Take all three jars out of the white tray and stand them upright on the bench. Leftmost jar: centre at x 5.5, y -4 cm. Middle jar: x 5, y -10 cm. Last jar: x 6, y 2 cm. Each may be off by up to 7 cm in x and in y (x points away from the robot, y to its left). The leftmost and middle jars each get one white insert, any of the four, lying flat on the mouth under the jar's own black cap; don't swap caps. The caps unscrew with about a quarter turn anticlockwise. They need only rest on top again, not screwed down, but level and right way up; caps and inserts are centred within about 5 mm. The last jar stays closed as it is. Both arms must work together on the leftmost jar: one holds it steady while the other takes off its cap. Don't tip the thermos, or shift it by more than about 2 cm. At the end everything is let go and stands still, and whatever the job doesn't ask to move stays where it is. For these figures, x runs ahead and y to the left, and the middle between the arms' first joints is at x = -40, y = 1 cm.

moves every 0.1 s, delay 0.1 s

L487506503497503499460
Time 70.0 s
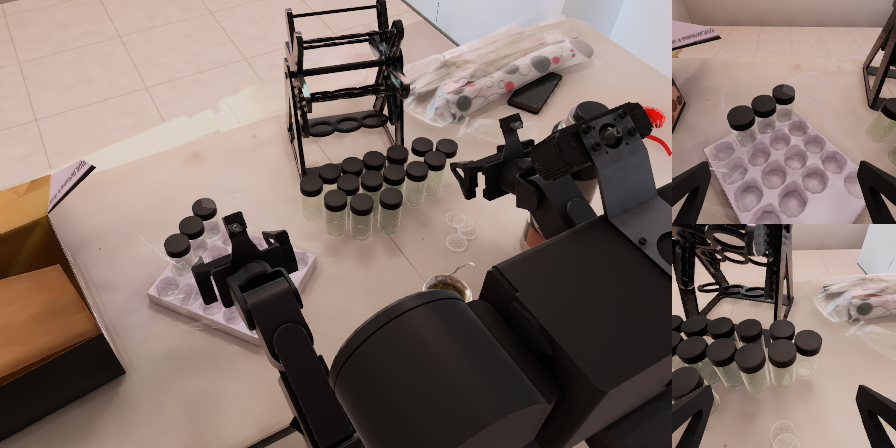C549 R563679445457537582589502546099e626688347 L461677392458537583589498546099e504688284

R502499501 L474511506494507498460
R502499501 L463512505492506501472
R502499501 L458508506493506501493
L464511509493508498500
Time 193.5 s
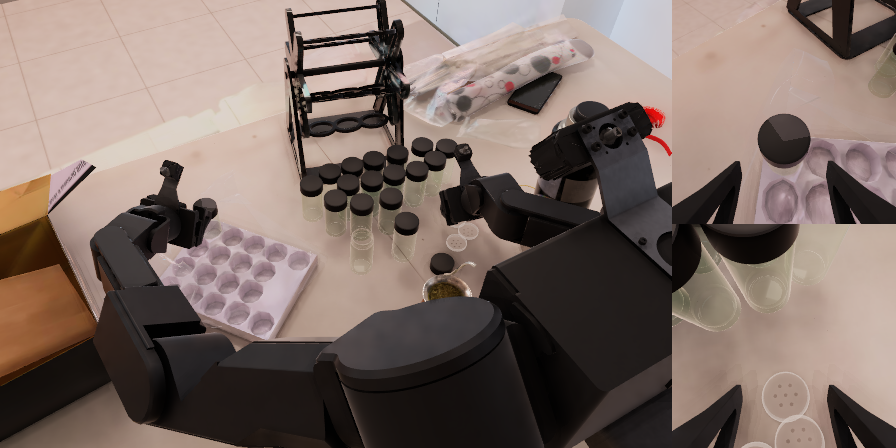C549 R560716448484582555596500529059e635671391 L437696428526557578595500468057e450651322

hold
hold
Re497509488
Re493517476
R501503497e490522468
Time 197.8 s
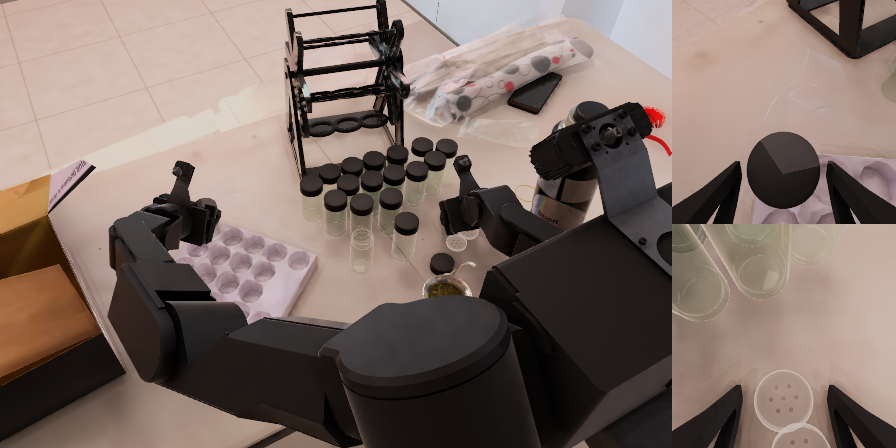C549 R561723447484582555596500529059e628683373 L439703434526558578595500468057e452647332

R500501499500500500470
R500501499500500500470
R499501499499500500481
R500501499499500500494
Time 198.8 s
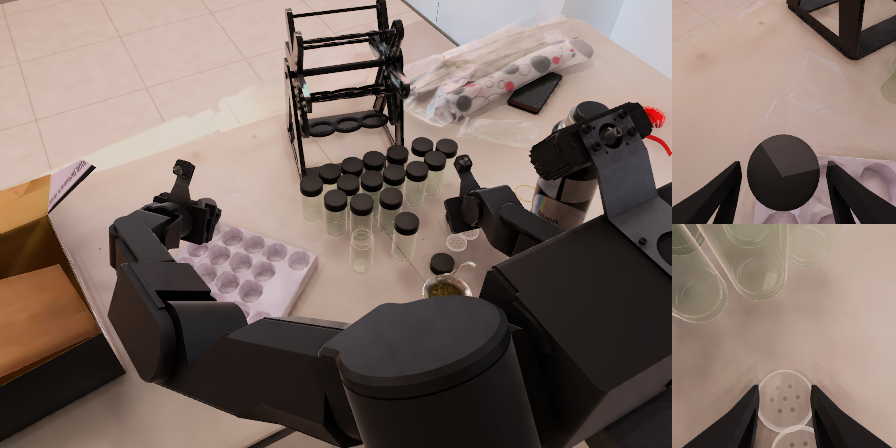C549 R561723447484582555596500528035e628682373 L439702434526557578595500468057e452647332

R495466498501497500500
R491450499503494501500
R484435501506491502500
R482429503508490501500
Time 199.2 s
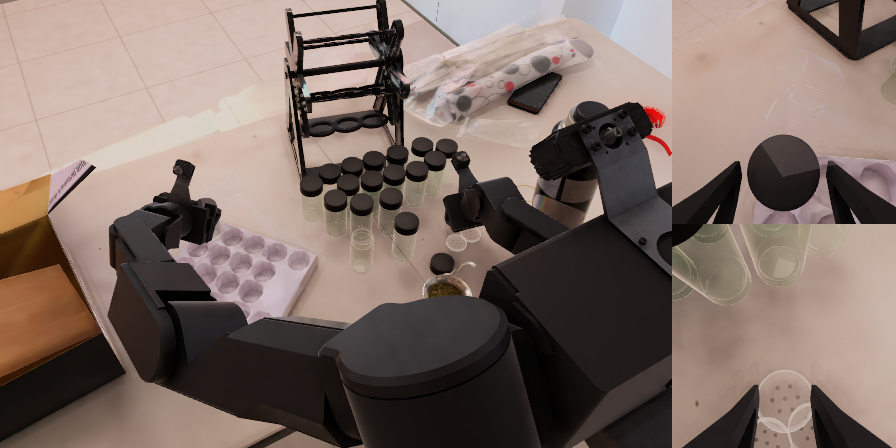C549 R559713442482586548594501533035e628681375 L439702434526557578595500468057e452647332

R475429499508488502500
R471434493507487502500
R472449492506485502500
R472461492506482503500
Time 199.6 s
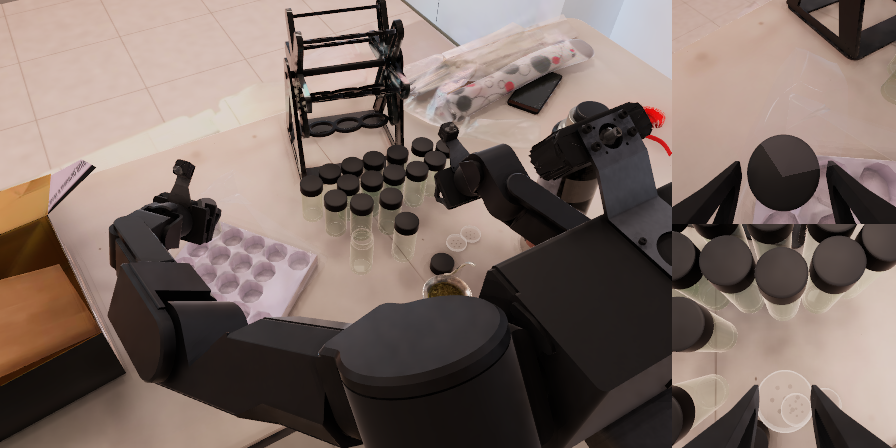C549 R548693439473584547587501549035e627678383 L439702434526557578595500468057e452647332

R473475488504481502500e503486524
R472481486505481500500e502485524
R484483495506488500500
R481485492504489501500
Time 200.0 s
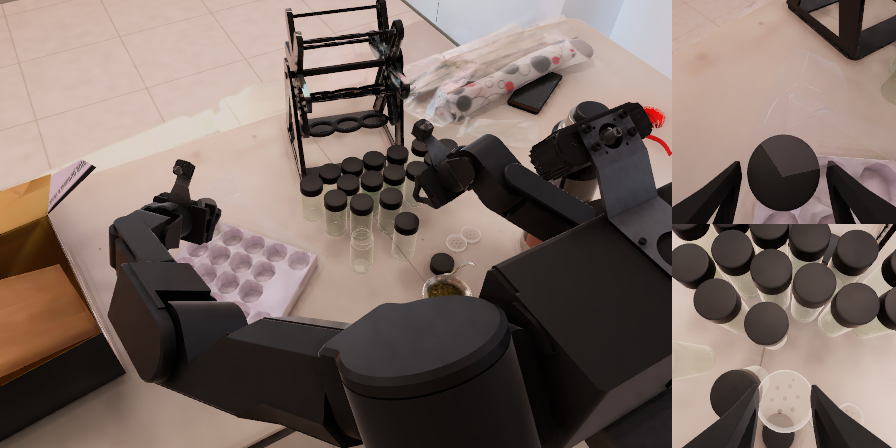C549 R538689433462583540574501567035e625675389 L439702434526557578595500468057e452647332

R475487487503484501500
R480487492503488501500e497488519
R480487494503490501500e495487521
R475489488503484500500
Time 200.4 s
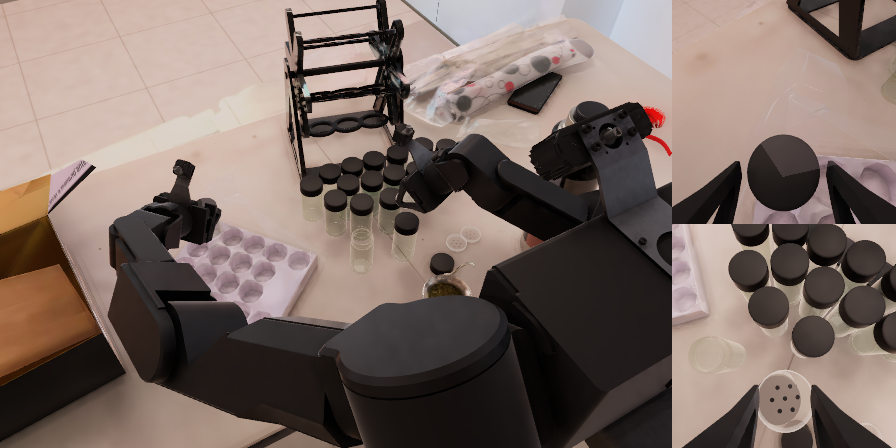C549 R529687427454583532561503579035e623673393 L439702434526557578595500468057e452647332

R483491494503489500500
R483493495503490500500
R474493489502485500500
R478491492502489501500e490486520
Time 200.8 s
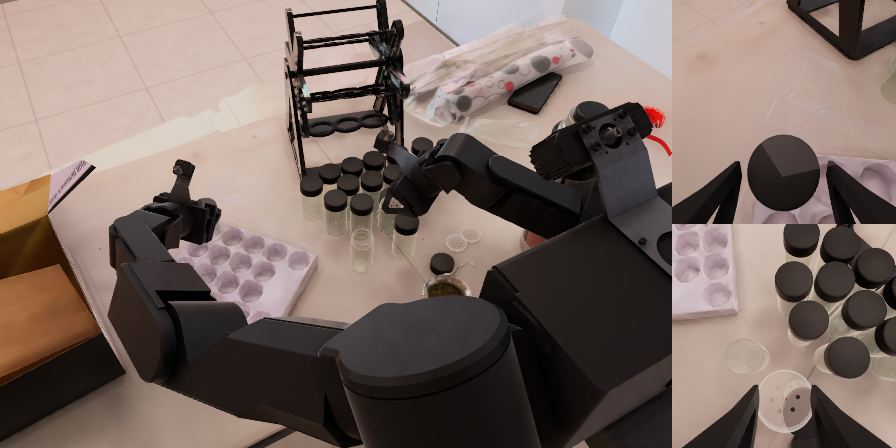C549 R521686421449583523544501590035e619670398 L439702434526557578595500468057e452647332

R479492494503489501500e490484520
R481497491503485499500
R489500498502491499500
R495507504502497500500
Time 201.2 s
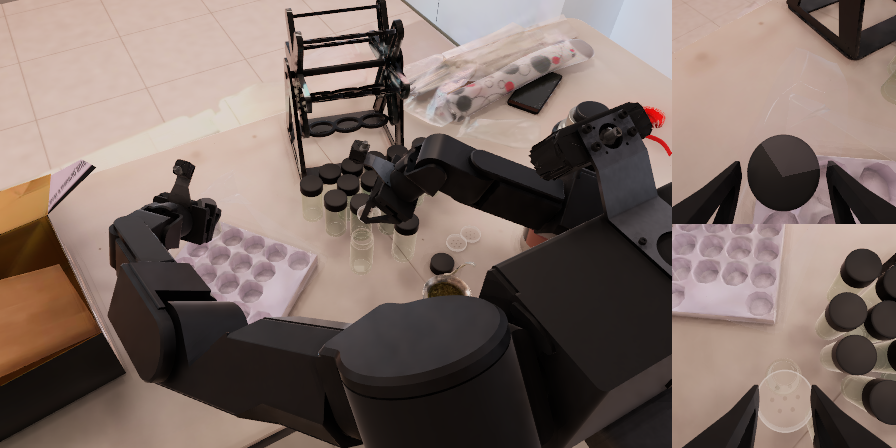C549 R513686417445582516530501596035e615666403 L439702434526557578595500468057e452647332

R497512502
R500515501e502497503
R500513499e502498502
R502512500
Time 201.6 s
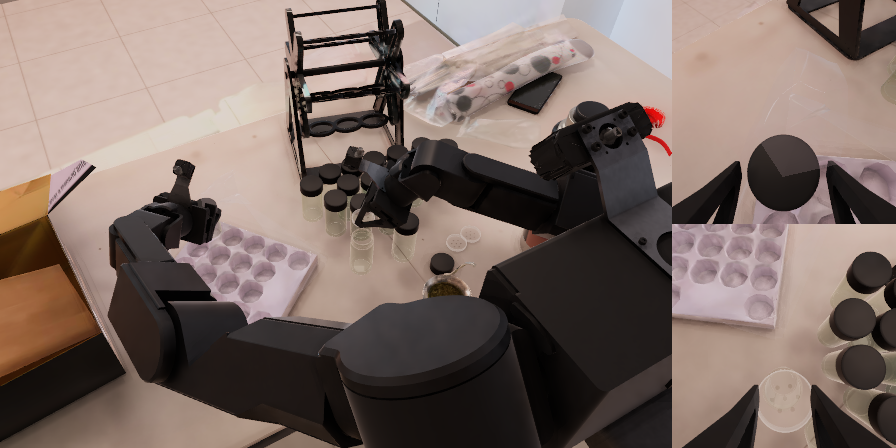C549 R511690416444582515527501596035e615666403 L439702434526557578595500468057e452647332

R503508503
R503509502
R503510500
R504510501
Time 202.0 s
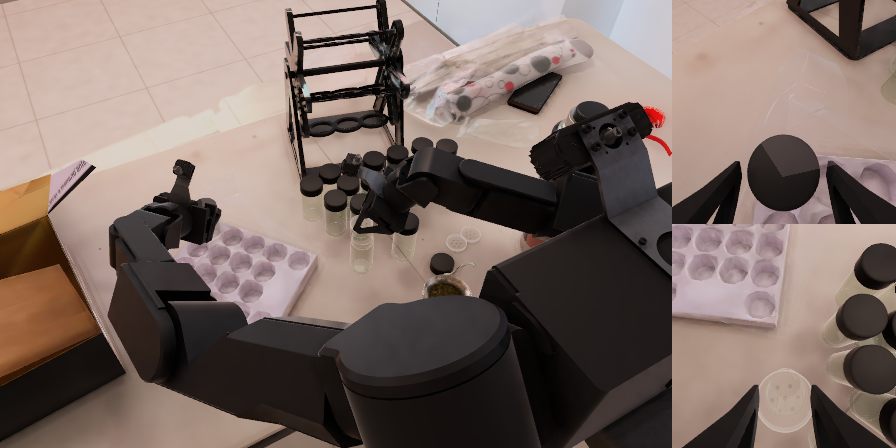C549 R510693417444581515528502596035e615666403 L439702434526557578595500468057e452647332

R504509501
R504505502
R503502502
R503501502
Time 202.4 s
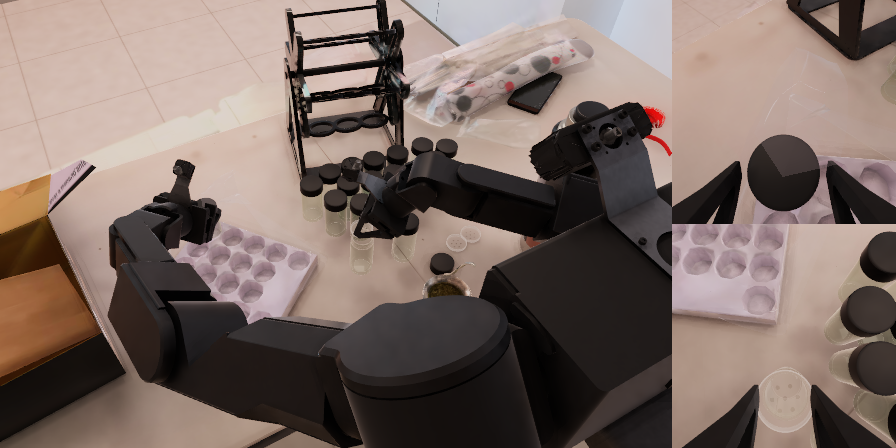C549 R511695417444582515528502596035e615667402 L439702434526557578595500468057e452647332

R503500502
R503500502
R503500502
hold
hold
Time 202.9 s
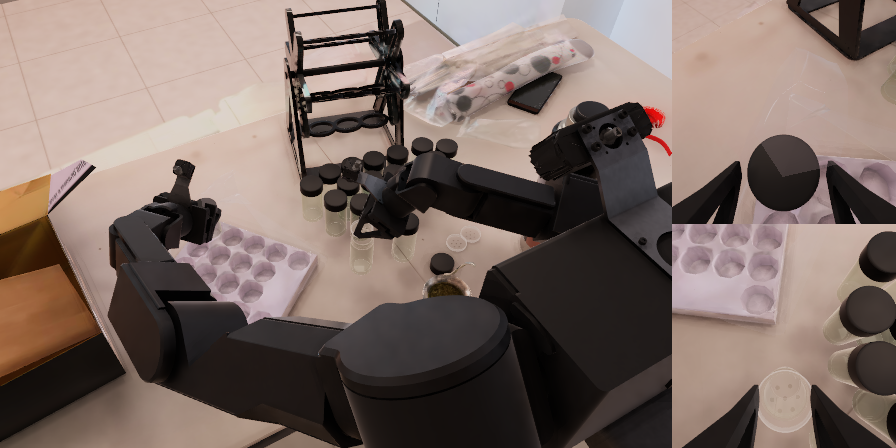C549 R511695417445582515528501596035e615667403 L439702434526557578595500468057e452647332

hold
hold
hold
hold
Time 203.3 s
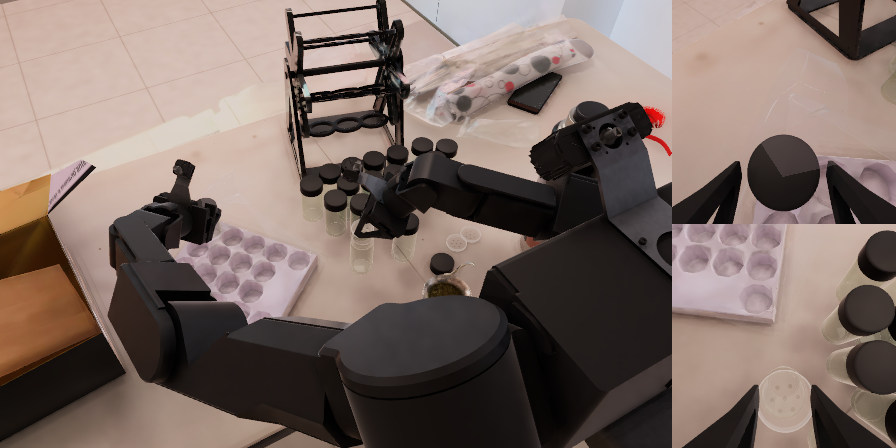C549 R511696417445582516528501596035e615667403 L439702434526557578595500468057e452647332

hold
hold
R499502499
R499505499
R499508498
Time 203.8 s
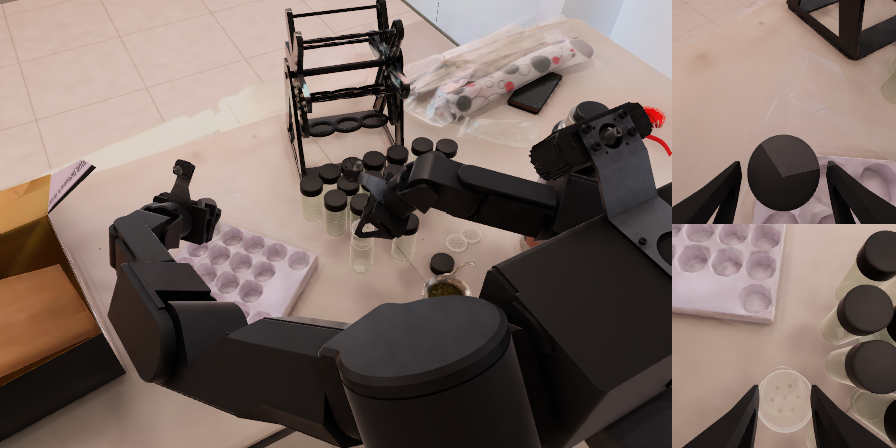C549 R511696417444581516528500596035e615667402 L439702434526557578595500468057e452647332

R499509499
R499510499
R499511500
R499508500
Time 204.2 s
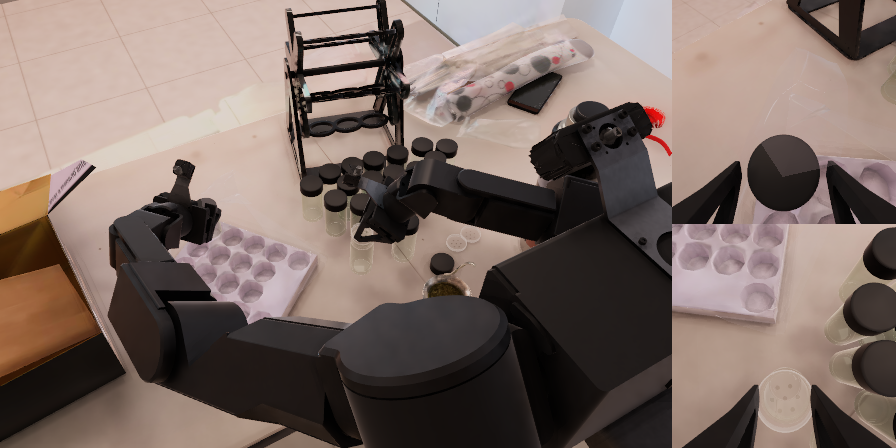C549 R511698417444581516528500596035e616667402 L439702434526557578595500468057e452647332

R499505501
R499503501
R498503501
R498502501
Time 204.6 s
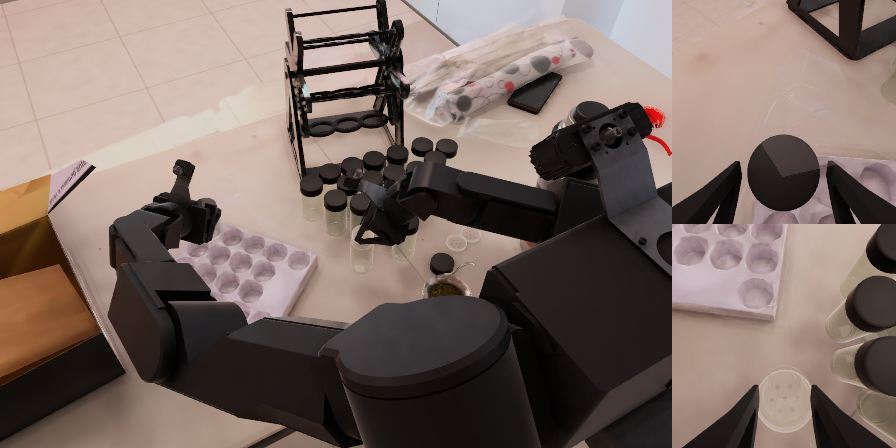C549 R511699417445582516528500596035e616667402 L439702434526557578595500468057e452647332

R498500500
R497499499
R498498499
hold
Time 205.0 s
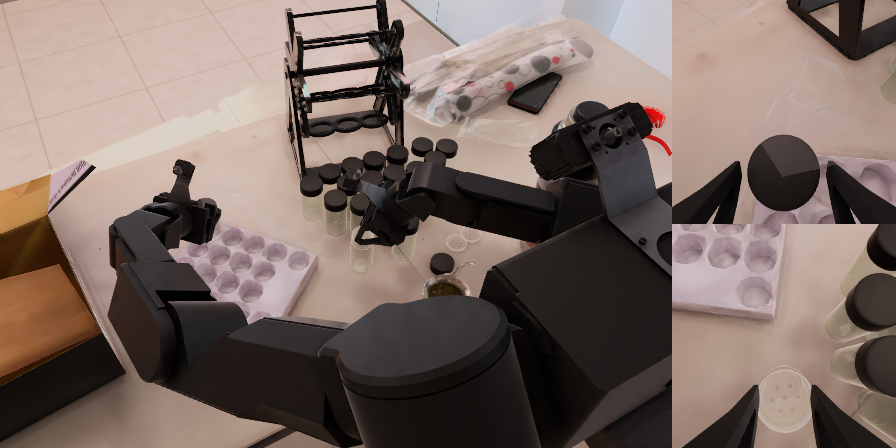C549 R511700417445582516528500596035e615668401 L439702434526557578595500468057e452647332

hold
hold
R500499500500500500523
R500499500500500500523
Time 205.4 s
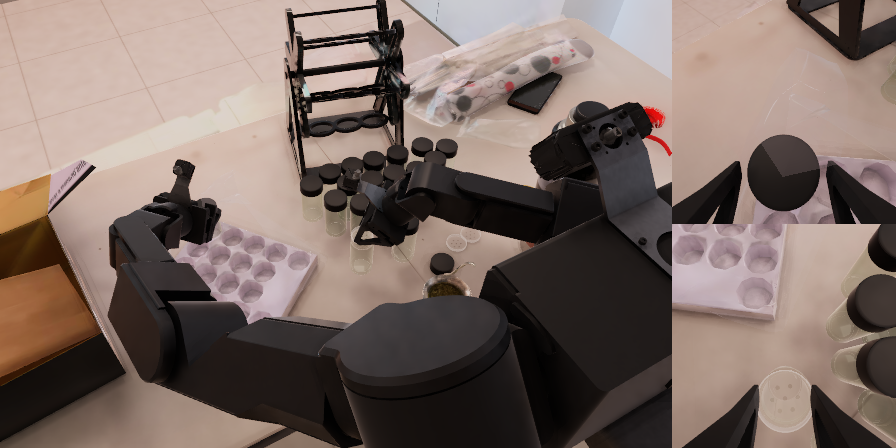C549 R511700417445582516528500596041e615668401 L439702434526557578595500468057e452647332

R499499500500500500516
hold
hold
hold
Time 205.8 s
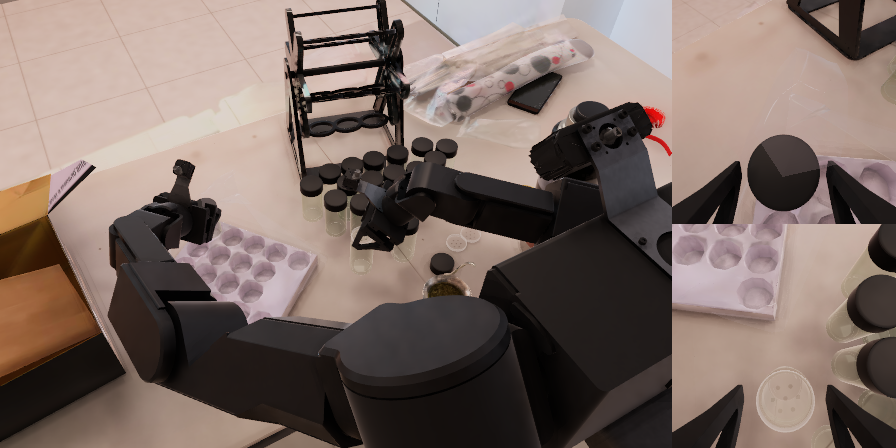C549 R511700417445582516528500596057e615668401 L439702434526557578595500468057e452647332

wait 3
R500494500
R500488500
R505476497
R509465494502500502500
R519467491502501503500
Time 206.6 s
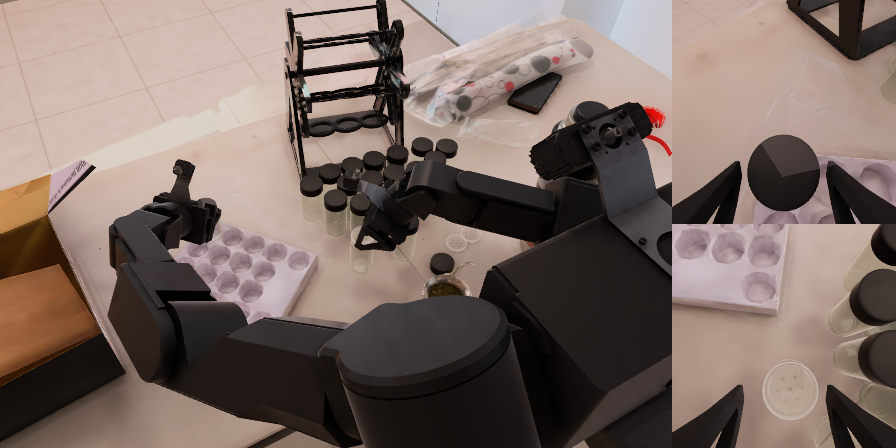C549 R512695414447583515528501596057e617667401 L439702434526557578595500468057e452647332

R532477494502502503500
R538487493
R541496496500502500500
R540497503
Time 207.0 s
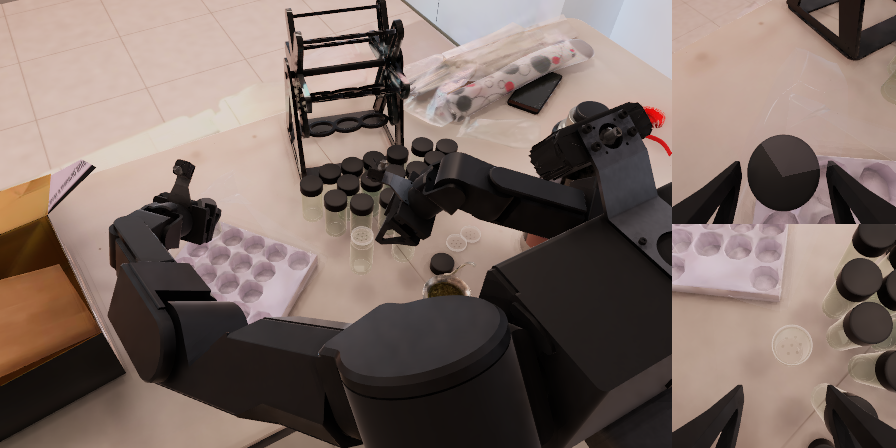C549 R524690411446582517530500595057e627666400 L439702434526557578595500468057e452647332

R540498507500503501500
R538507511501504500500
R533514511500504500500e534489494
R530517511499505499500e528490494
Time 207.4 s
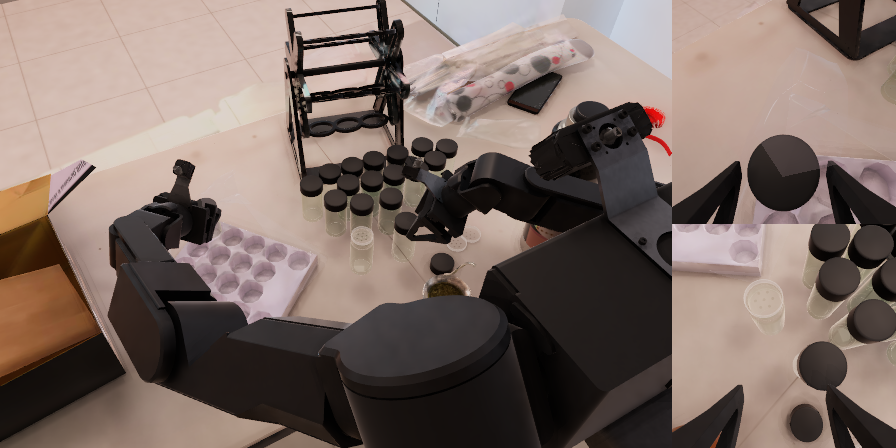C549 R536692415445581519534500594057e639664397 L439702434526557578595500468057e452647332

R531523509500509498500
R528528504499512499500
R526530502499512498500
R519519505500508498500
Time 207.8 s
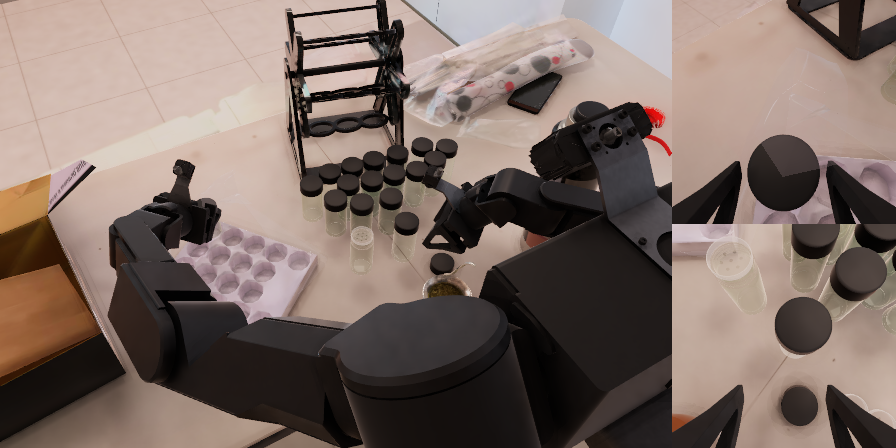C549 R544701415447581525545502589057e646664393 L439702434526557578595500468057e452647332

R513515506501505498500
R511516507501503499500
R511520504499503498500
R511519503499503497500
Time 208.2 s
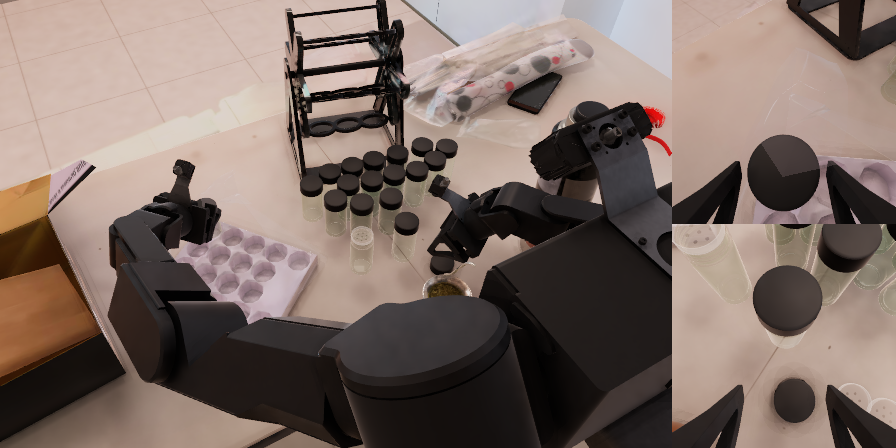C549 R546706417449581528549501587057e647666390 L439702434526557578595500468057e452647332

R508514503500503498500
R508513502
R507512501
R506512501
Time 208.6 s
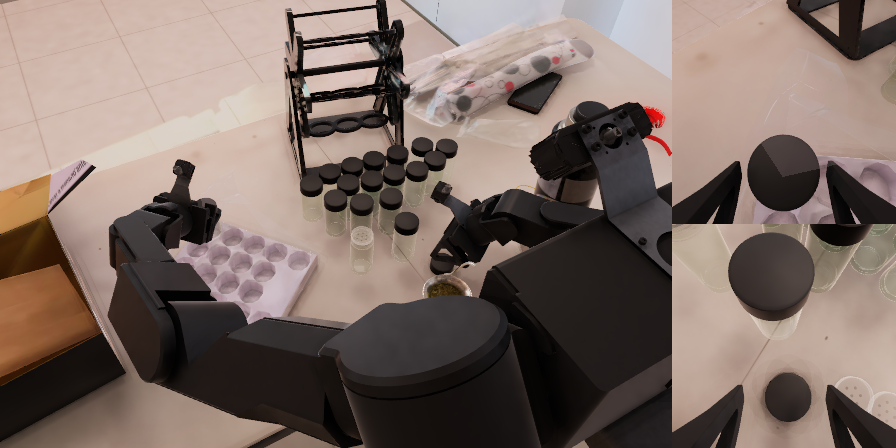C549 R548709417450582529551500586057e648666389 L439702434526557578595500468057e452647332

R505511501500502499500
R505511500
R504508498
R504505499
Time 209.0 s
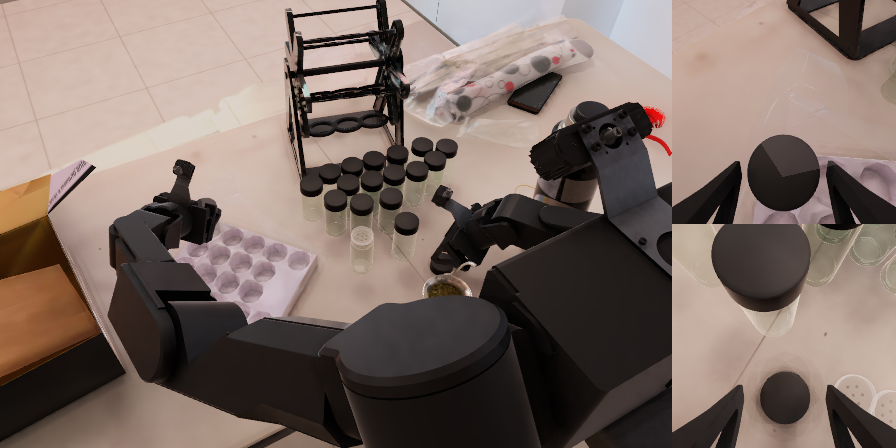C549 R549712418450582530552500586057e648667388 L439702434526557578595500468057e452647332

R503504500
R503504500
R503504500
R503503500
R502501500
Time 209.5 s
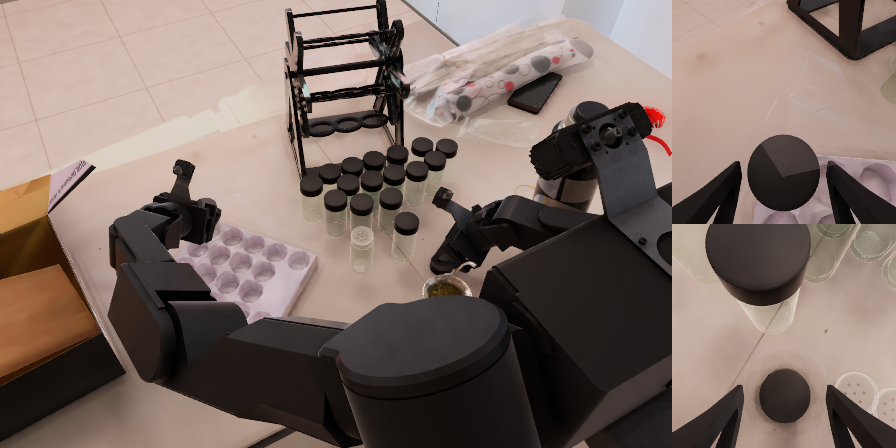C549 R549713417451582530552500585057e648667388 L439702434526557578595500468057e452647332

hold
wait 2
R501505500500500500509
R501509500500500500509
R501513500499500499505
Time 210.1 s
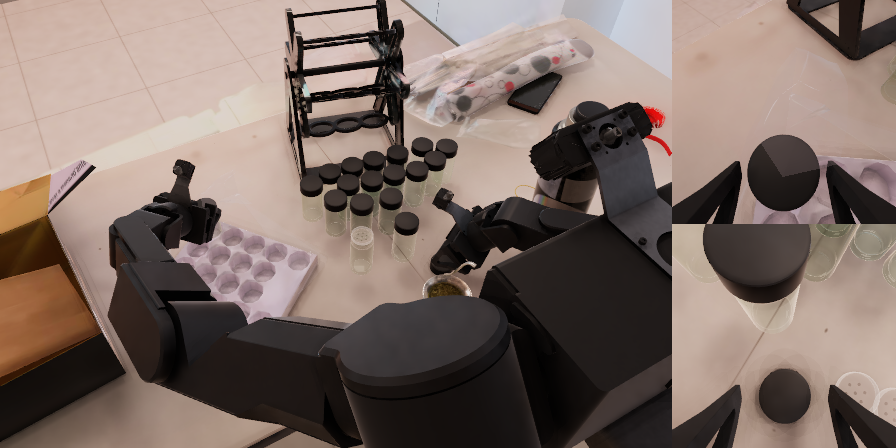C549 R549714418451582530552500585064e648667387 L439702434526557578595500468057e452647332

R500513499
R498508498
R498508496
R498509496
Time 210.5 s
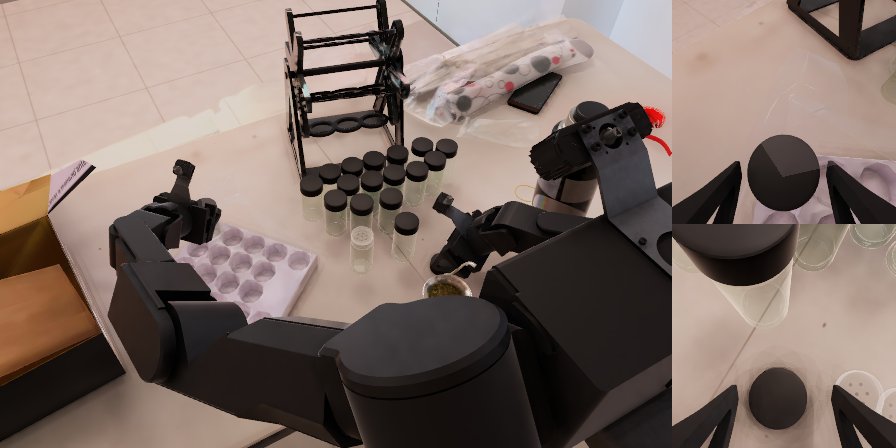C549 R550717419451582530553500585065e648667387 L439702434526557578595500468057e452647332

R498510496
R498510496
R498509496
R498509496
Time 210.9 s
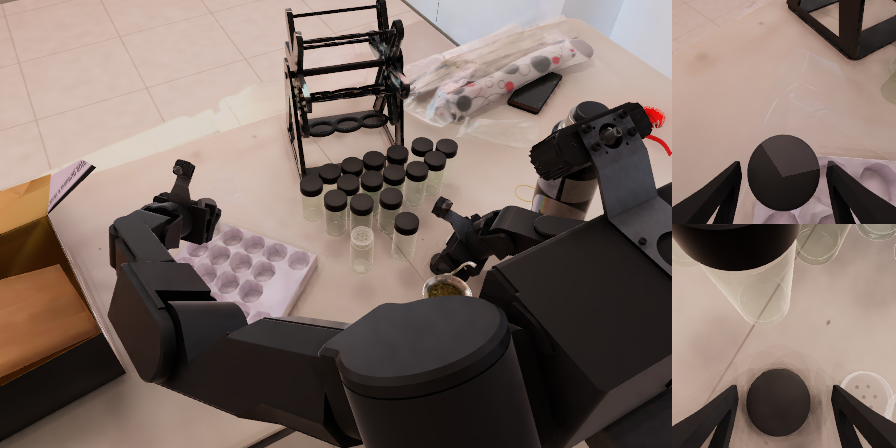C549 R550720419451582530553500585065e648668386 L439702434526557578595500468057e452647332

R498507496
R498504497
R498502497
R498501497
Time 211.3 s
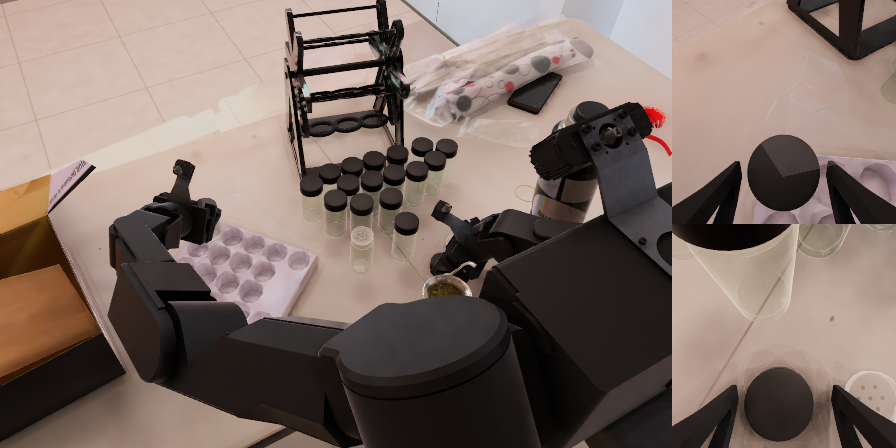C549 R550721418452582530553500585065e647668386 L439702434526557578595500468057e452647332

R498501497
R498501497
R498501498
hold
hold
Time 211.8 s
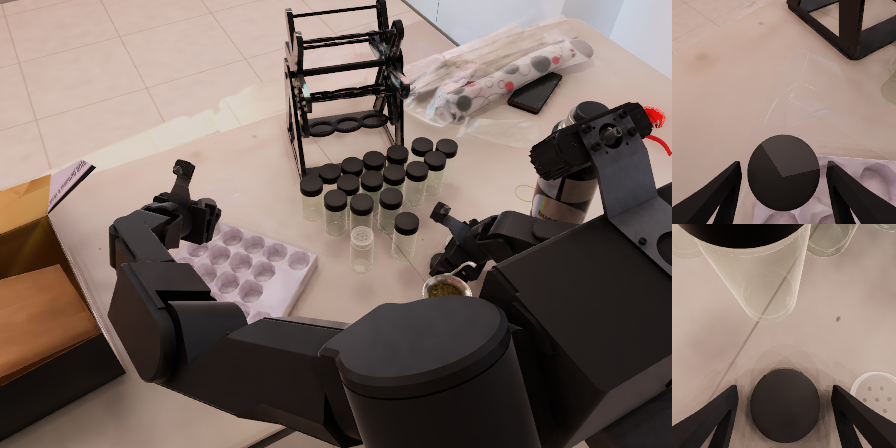C549 R549722417451582529552500585065e647668386 L439702434526557578595500468057e452647332

hold
hold
R500500500500500500472
R500500500500500500472
R500499500500500500483
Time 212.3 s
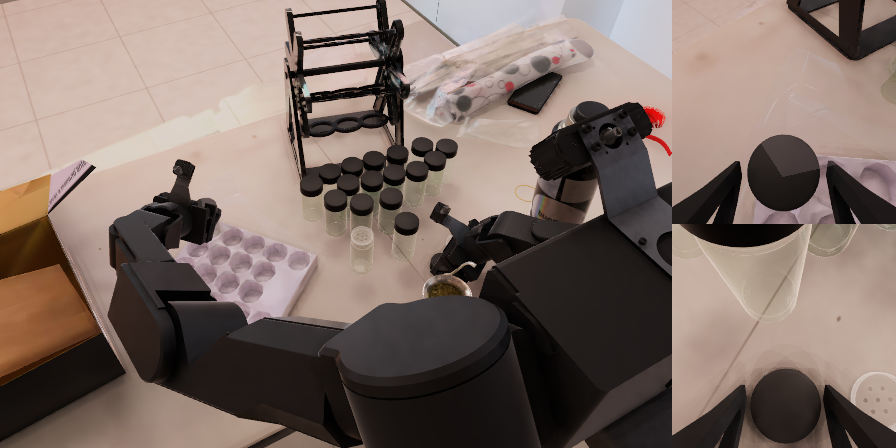C549 R549722417451582529552500585043e647669386 L439702434526557578595500468057e452647332

R500499500500500500493
R500499500500500500493
R500499500500500501493
hold
hold
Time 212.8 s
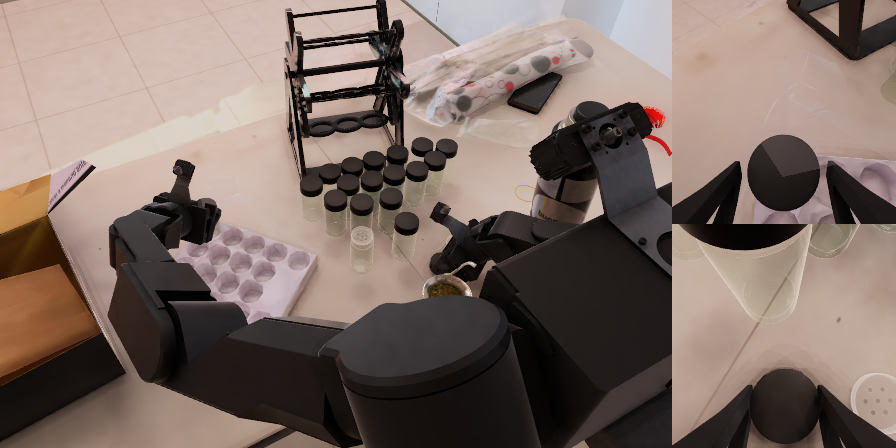C549 R549722417451582530552500585043e647669386 L439702434526557578595500468057e452647332

R501492500
R501483501
R497465501501499501490
R494450503502498502490
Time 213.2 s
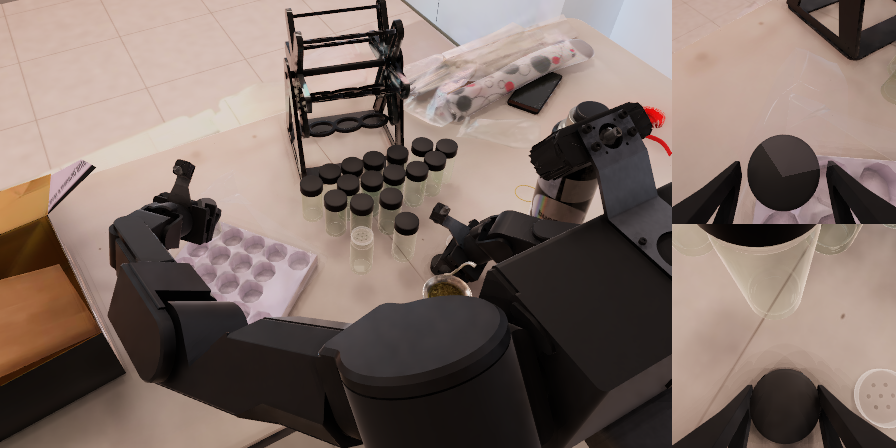C549 R550719415453584527551501586043e647668387 L439702434526557578595500468057e452647332

R490437508503496504504
R486430510504494504500
R481431507504493504500
R476434501503493504490
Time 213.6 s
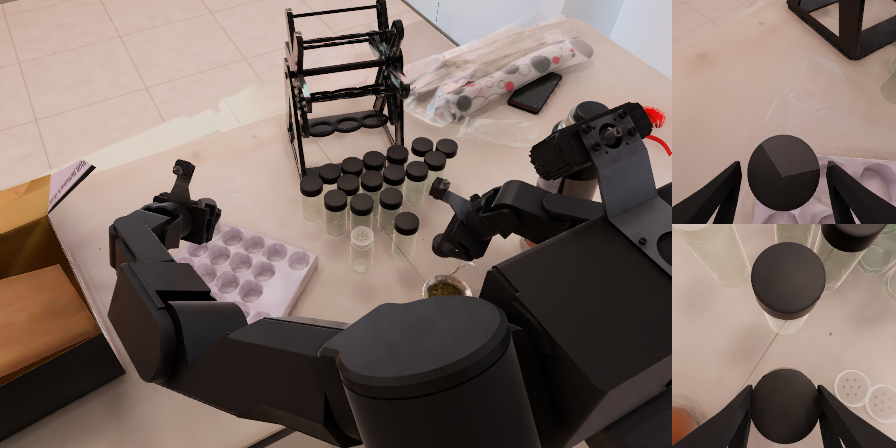C549 R546699415452584524546500589043e645665392 L439702434526557578595500468057e452647332

R469453496503494504504
R460469490502494506500
R459484485500494504500
R461489492501494502490
